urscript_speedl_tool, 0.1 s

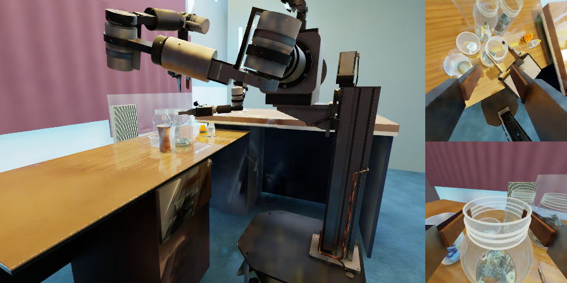R -160 116 1174, -99 8 7, 7 0 100, 70. L -139 -11 1087, -8 87 48, 71 -29 64, 41. Camera 290, 0 23 97, 100 0 0

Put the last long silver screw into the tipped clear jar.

speedl(in_tool([-0.007, -0.012, 0.003, 0.00, 0.00, 0.00]), a=5) # right
rq_move(154) # right
speedl(in_tool([0.000, 0.000, 0.000, 0.00, 0.00, 0.00]), a=5) # left
rq_move(112) # left
